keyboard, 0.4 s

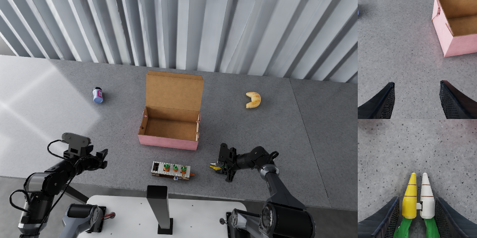R 201 820 304, -47 87 15, 27 -2 96, 39. L -273 655 299, 19 66 73, 96 1 -27, 50. Camera 834, 2 83 56, 100 -3 0

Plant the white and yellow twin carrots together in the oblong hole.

R> r2
